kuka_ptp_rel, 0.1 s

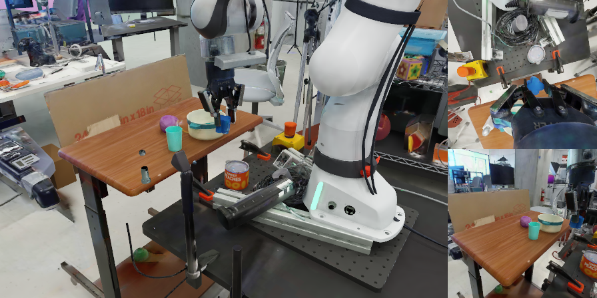R joints -2 -13 1 -158 5 134 7, 333 8 113, -19 8 -98, 21 98 3, 44. Camera -257 693 509, 58 -67 -47, -75 -66 0

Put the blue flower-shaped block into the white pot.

PTP_REL {A1 -0.43, A2 1.88, A3 -0.51, A4 2.58, A5 0.00, A6 -0.76, A7 0.30}
GRIP(4.5)
